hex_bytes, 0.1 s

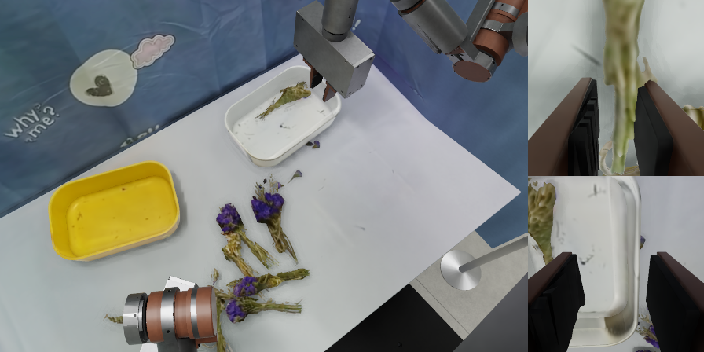R 113 650 469, 0 100 -1, 59 -1 -81, 31. L -144 780 35, 0 100 -1, 29 1 96, 15. Camera 809, 0 92 40, 100 0 0

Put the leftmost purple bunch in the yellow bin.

8008008008008008009138658467617F47FA8D0D35
